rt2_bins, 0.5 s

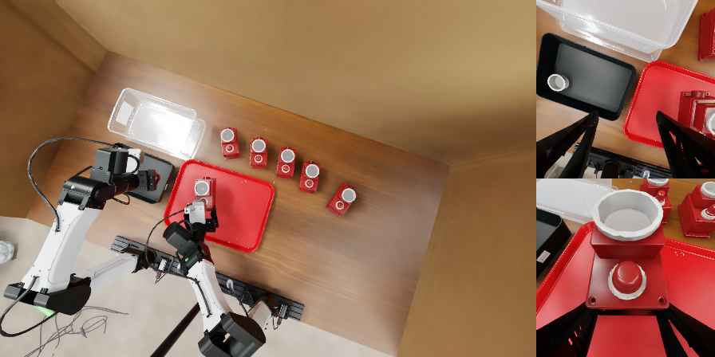R 263 90 83, 65 22 -73, 34 -94 1, 67. L 304 294 185, 23 8 -97, 33 -94 0, 76. Camera 365 -132 944, 10 4 -99, 34 -94 0

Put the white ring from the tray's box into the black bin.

0 119 170 116 130 129 138 185 152 89 135 125 135 127 46
